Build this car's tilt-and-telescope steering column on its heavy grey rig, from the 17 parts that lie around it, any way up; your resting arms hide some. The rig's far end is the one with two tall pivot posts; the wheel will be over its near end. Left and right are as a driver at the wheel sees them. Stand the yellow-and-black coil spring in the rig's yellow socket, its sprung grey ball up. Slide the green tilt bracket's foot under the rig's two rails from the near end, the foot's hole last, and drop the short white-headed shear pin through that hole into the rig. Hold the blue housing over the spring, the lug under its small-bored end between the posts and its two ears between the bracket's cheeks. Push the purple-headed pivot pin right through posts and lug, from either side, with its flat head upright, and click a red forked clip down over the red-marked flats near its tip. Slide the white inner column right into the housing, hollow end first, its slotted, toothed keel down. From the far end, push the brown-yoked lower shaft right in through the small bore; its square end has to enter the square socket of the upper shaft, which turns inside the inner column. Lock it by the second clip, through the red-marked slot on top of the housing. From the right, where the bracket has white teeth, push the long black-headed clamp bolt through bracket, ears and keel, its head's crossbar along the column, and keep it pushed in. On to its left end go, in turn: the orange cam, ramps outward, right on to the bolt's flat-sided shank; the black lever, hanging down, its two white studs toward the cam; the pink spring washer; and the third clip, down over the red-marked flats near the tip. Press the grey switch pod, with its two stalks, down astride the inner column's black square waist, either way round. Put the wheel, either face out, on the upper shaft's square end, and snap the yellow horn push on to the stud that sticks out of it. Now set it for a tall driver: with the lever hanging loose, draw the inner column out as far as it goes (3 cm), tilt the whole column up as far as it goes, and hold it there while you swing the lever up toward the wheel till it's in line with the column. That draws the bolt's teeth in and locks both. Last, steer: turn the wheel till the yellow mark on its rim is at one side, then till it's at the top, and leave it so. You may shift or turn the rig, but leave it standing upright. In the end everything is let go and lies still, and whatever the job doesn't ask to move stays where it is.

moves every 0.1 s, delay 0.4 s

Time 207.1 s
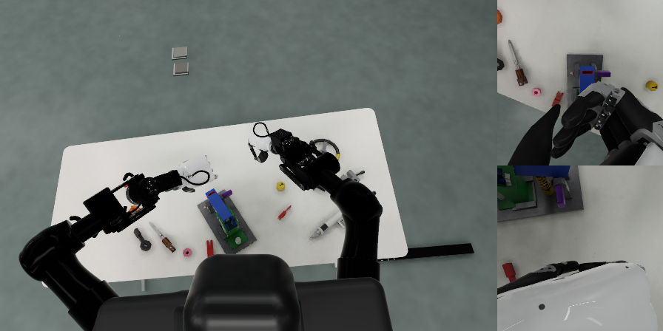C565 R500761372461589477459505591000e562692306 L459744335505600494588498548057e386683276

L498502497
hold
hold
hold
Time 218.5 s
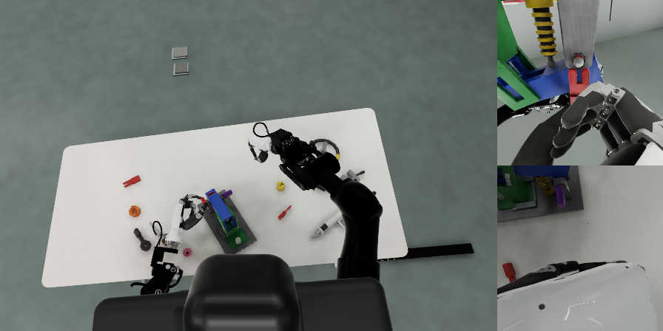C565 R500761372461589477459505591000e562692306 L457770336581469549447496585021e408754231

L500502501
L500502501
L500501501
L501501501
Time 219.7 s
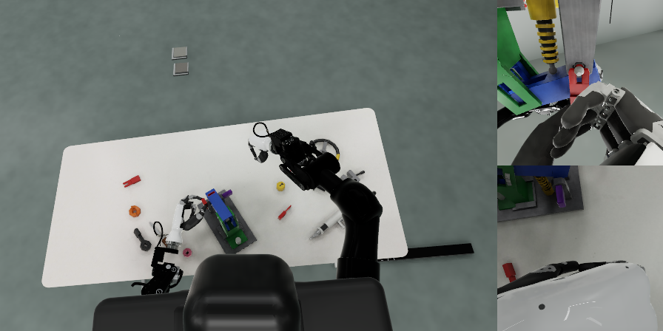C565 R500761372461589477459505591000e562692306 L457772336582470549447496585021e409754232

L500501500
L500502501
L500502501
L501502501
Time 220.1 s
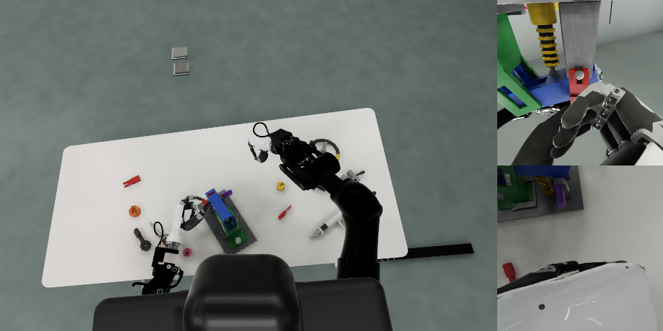C565 R500761372461589477459505591000e562692306 L457773337582470550447496585021e409755232

L501502501
L500502501
hold
L501501501
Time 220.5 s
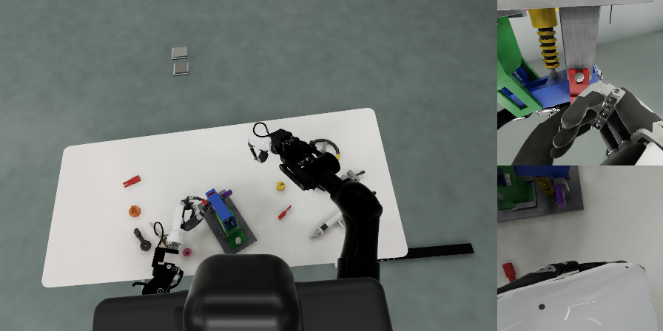C565 R500761372462589477459505591000e562692306 L457774337582470550447496585021e409755232

L501501501
L501502501
L500502501
L500503501
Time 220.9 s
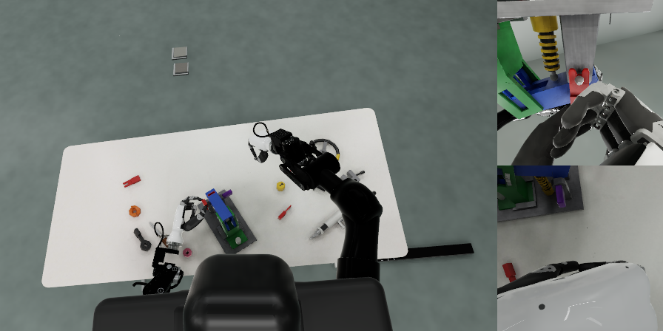C565 R500761372462589477459505591000e562692306 L457775337582470550447496585021e410755233

L500503500
L500503500
L500503500
L500503500
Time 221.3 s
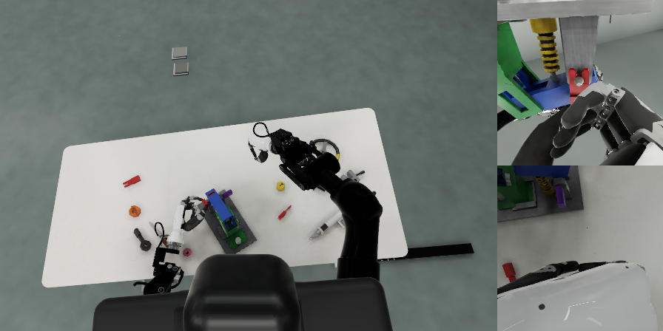C565 R500761372462589477459505591000e562692306 L457775337582470549447496585021e410755233

L499503500
L499503500
L500503500
L500503500
L499503500
L499503500
L500503500499499500528
L500503500499499500528
L500503500499500500518
L500500500500500500505
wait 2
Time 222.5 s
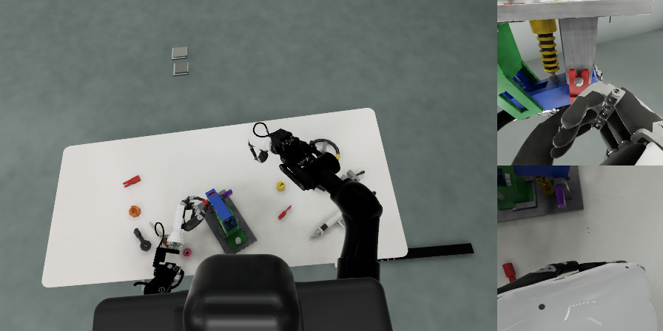C565 R500761372462589477459505591000e562692306 L457776337581470550447496584037e410755233

hold
L493486495
L486474490
L472469488
L463468489
L458469491
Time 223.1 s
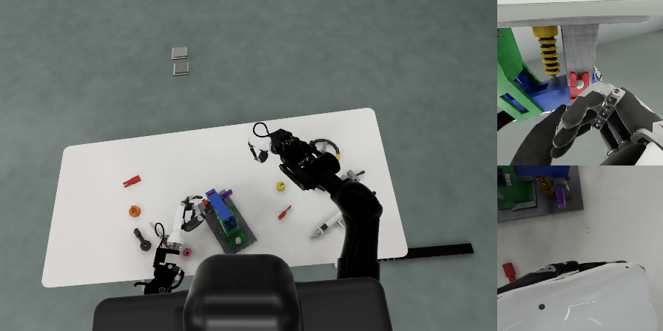C565 R500761372462589477459505591000e562692306 L457775336581470550447497585039e409755232

L456471492
L456472493
L457473494
L476486495
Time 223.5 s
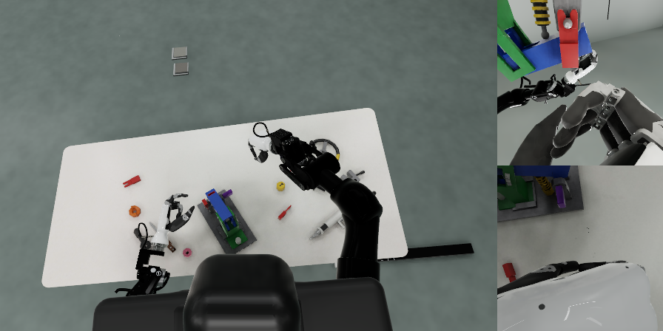C565 R500761372462589477459505591000e562692306 L442759333580469550446497584039e398747225

L495499497
L501502499
hold
hold
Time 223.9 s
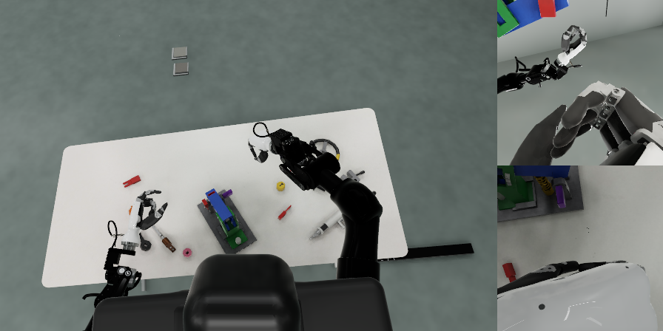C565 R500761372462589477459505591000e562692306 L427749332581470550446496584039e389739221

R507503502501500499500e503500499
R526511506504501495500e512501498
R551521509508501489500e523501495
R574530508511501485500e533502491
R589535501512499482500e541501487
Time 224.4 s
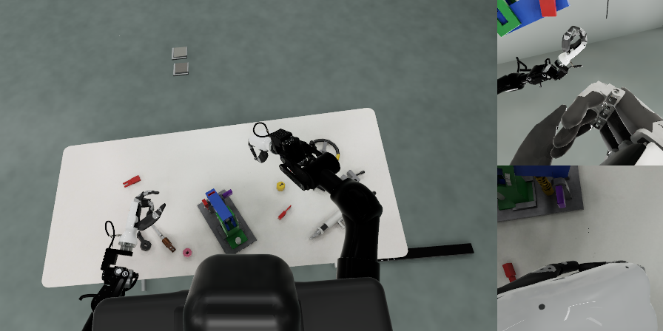C565 R501761372462590478459505591000e564692305 L427749331581470550446496584039e388738220

R597537489511497481500e546501481
R597537474509495483500e548499476
R591537457506494486500e548497470
R580534441503492489500e545495466
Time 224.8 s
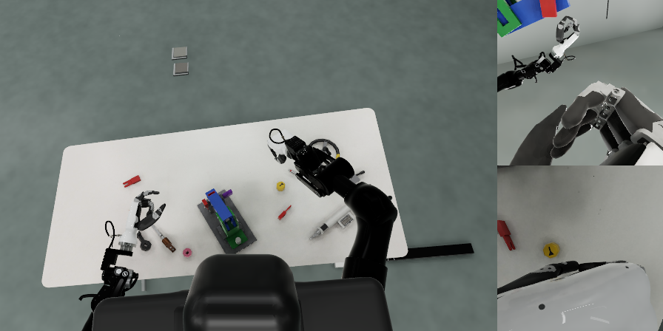C565 R528772375482598493458498591000e575692301 L427749331581470550447497584039e388738220

R564529429500491493500e540493464
R549523424498493497500e534491463
R533516426496494501500e527491466
R520510434496496503500e521491470
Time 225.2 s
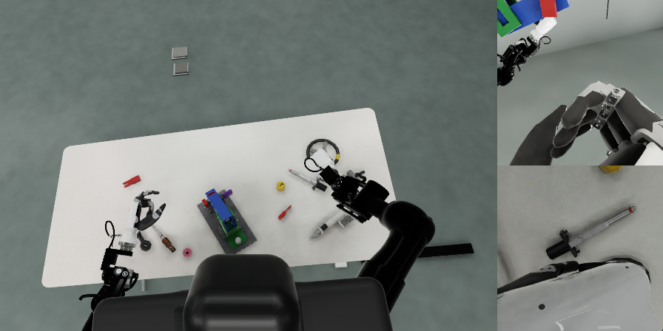C565 R563786359503600504447498585000e592690290 L427749331581470550447496584039e388738220

R512505449497498504500e514493477
R506502468497499503500e508495486
R504501487e503498494
R501501497
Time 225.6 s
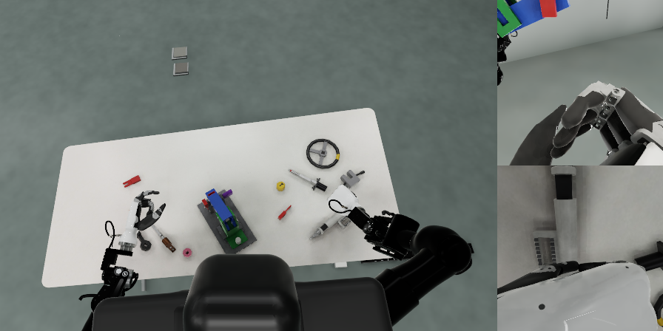C565 R577792330503600502438501579000e604687278 L427749331581470550447496584039e388738220

R500501498
hold
hold
hold
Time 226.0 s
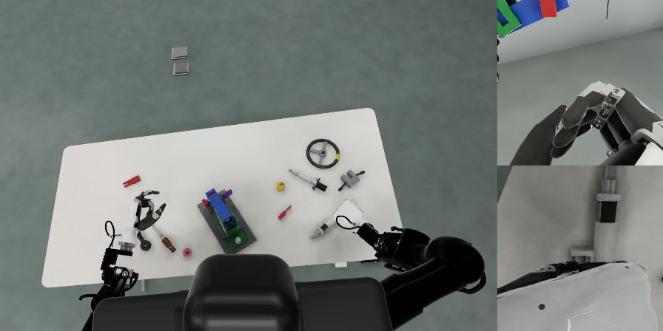C565 R578793322501600500438501578000e607686273 L427749331581470550447496584039e388738220

hold
R500500499500500500540
R500500499500500500540
R500500500500500500528
R500500500500500500510
R500500500500500500505
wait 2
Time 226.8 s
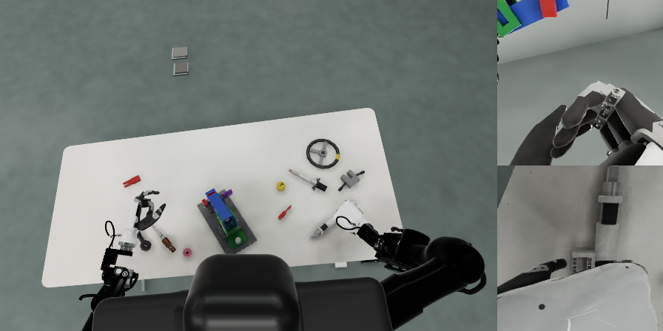C565 R578793322501600499437501578037e607686273 L427749331581470550447496584039e388738220

hold
R486503499
R472505498
R462507496501499501500
R462507496
R474506496
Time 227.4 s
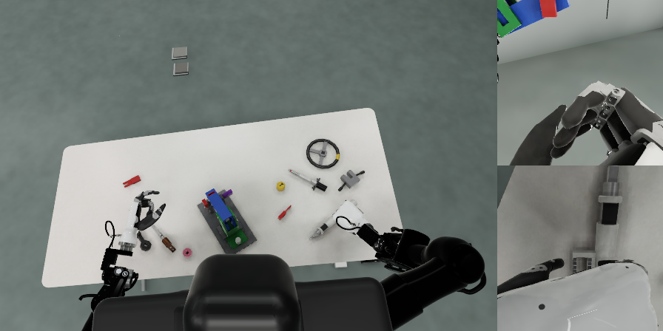C565 R577793322501600500438501579039e606687274 L427749331581470550447496584039e388738220

R485510498
R492516500
R494516500e498517501
R497513500e501515497
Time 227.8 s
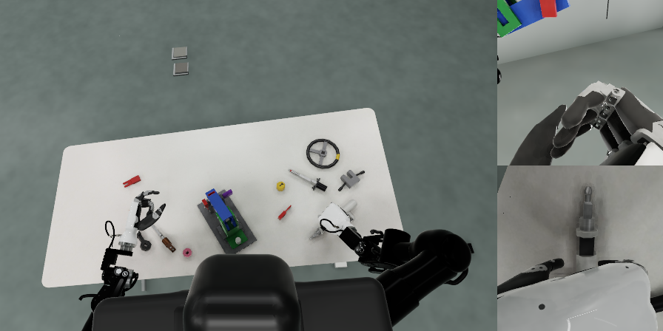C565 R564796321501600501437500578039e603691279 L427749331581470550447496584039e388738220

R500508498500501500480
R499504499500500500480
R498501500500500501471
R498500501500500501480
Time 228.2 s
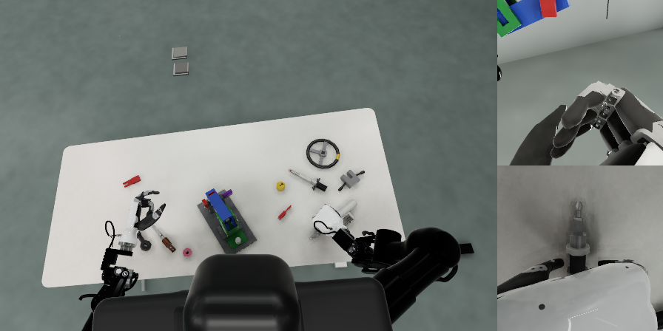C565 R562801321501600501438500578039e602696281 L427749331581470550447496584039e388738220

R498500500500500500488
R498500500500499500488
R499500500500500501488
hold
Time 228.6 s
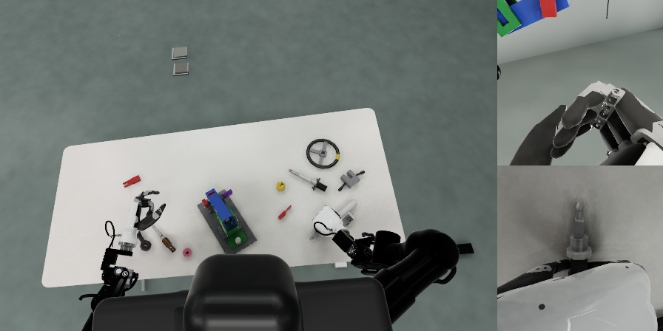C565 R562802321501600501438500578016e602698281 L427749331581470550447496584039e388738220

hold
R500485500
R500470500
R501454504
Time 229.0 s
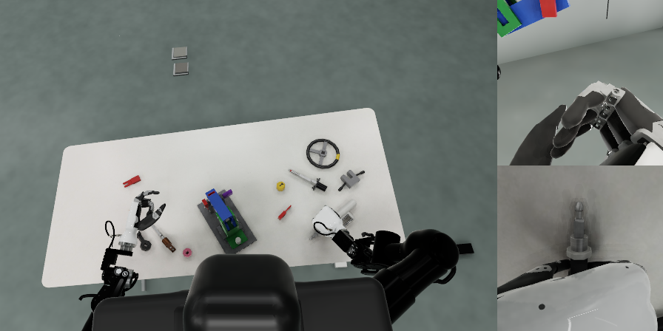C565 R562802321500600501438499578016e603697280 L427749331581470550447496584039e388738220

R502446504
R502442505
R502442505
R502442505
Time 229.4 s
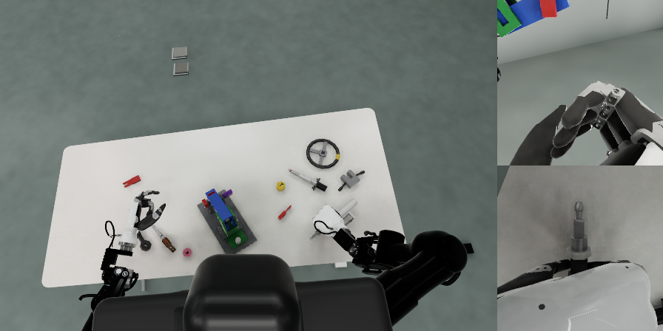C565 R561793320500600499437501578016e605690276 L427749331581470550447496584039e388738220

R501443505
R501465505
R501487505
R501498502
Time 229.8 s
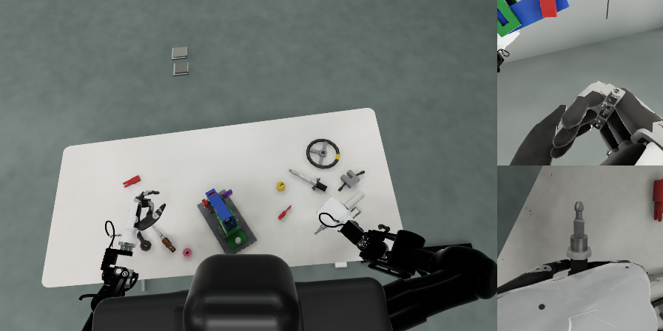C565 R562770319500600499437501578016e609678264 L427749331581470550447496584039e388738220

R501499502
hold
hold
hold
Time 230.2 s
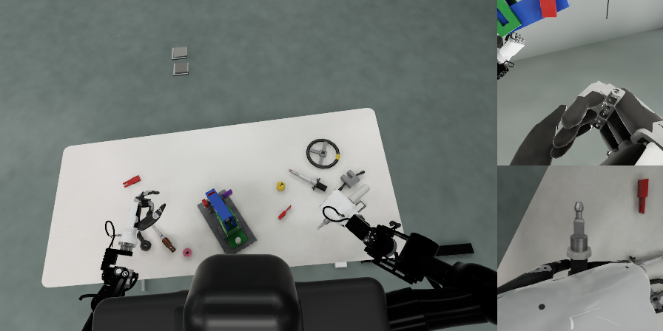C565 R562761321500600501438499578016e610674257 L427749331581470550447496584039e388738220

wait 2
R496500501499499500490e499501503
R485502502498497503490e498503511
R468505503495495508490e496506522
R450505503492493513490e493512532
R433503502491491517490e490519538
R418500498489490522490e487527541
R406493493487490528490e483535541
R400482489485491532490e480542538
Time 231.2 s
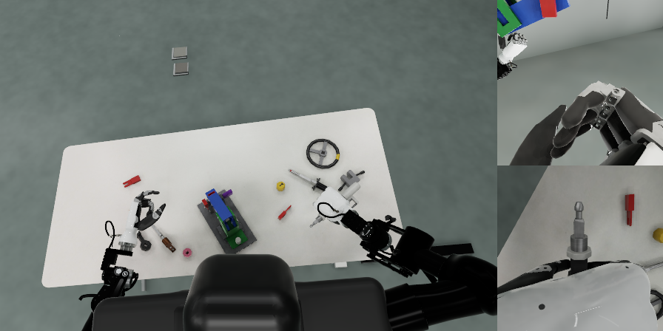C565 R550762323489599495434497575016e609678264 L427749331581470550447496584039e388738220

R402469487484493535490e477547532
R410458488483496537490e476550524
R424451492483498537490e475550517
R441448498484500534490e476546510
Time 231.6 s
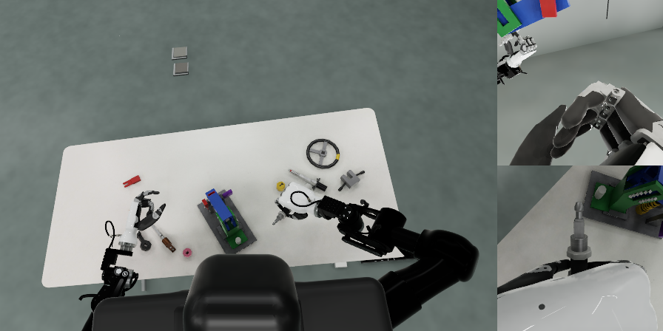C565 R513757322454585475429481568016e603690279 L427749331581470550447496584039e388738220

R458452502486501529490e479540504
R473463504489502523490e483530501
R486478503492501514490e490518500
R495492500497500505490e496508499
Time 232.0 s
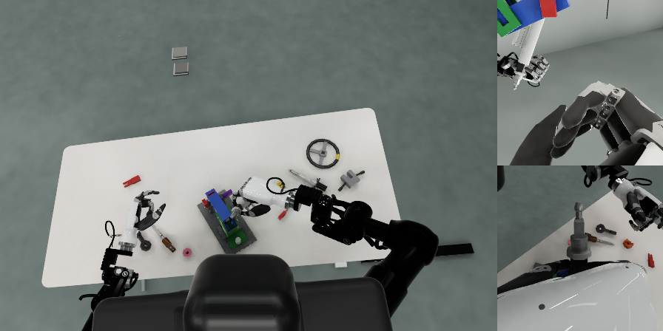C565 R481737321420543459442462572016e594708287 L427749331581470550447496584040e388738220

R499499499
hold
hold
hold
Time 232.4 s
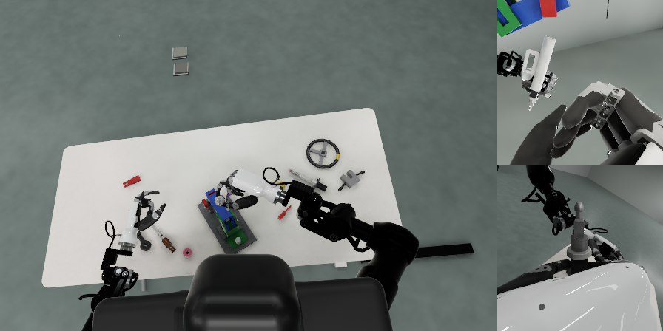C565 R474726323412521457453458577016e589717288 L427749331581470550447496584040e388738220

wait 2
R495501500495498504490e494511499
R489503502486496513490e480532494
R487504505479495521490e470546488
R491504504481497519490e473539487
R496503502491499509490e487518492
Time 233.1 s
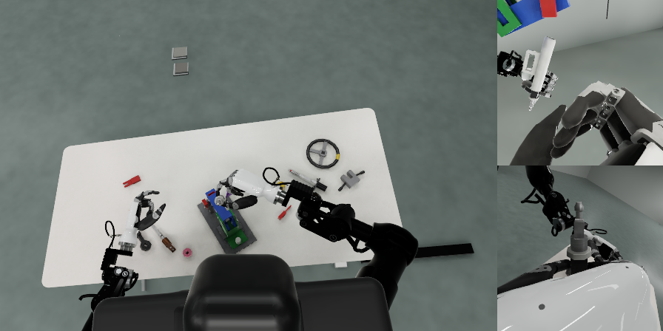C565 R474726322412518456452459578016e587721287 L427749331581470550447496584040e388738220

R499500500498500502490
hold
hold
hold
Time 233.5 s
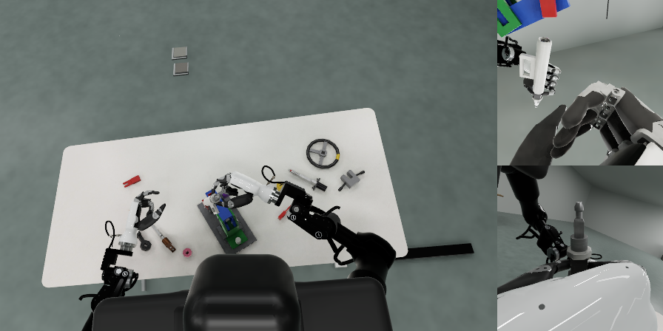C565 R470728324414487451457466584016e579732284 L427749331581470550447496584040e388738220

hold
L504498501500502501500e499500503
L516493503502508502500e497500511
L530486506504516503500e495501521
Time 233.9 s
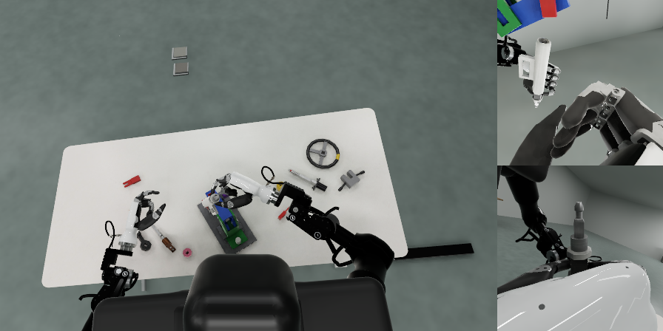C565 R470727324414487451457466584016e579733284 L427749331581470550447496584040e387738222

L539479508505522505500e493500531
L544475506506525508500e492497538
L543476503506527510500e492494542
L539478500506527512500e493490543
L532480497505525514500e494487542
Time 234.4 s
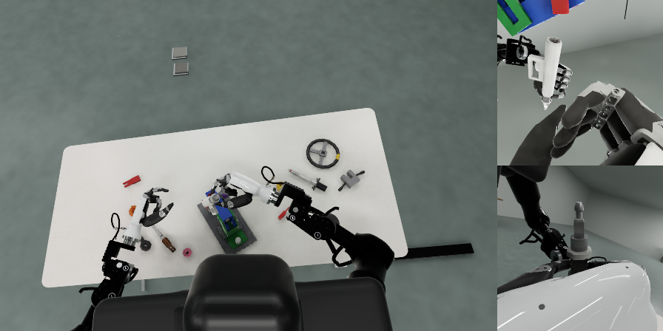C565 R470727324414487451457466584016e579733284 L439745332591472530466492594040e386737229

L524482496504522514500e495485537
L516487496503518513500e496484532
L509490498503513511500e497486524
L504493499502507507500e498491514
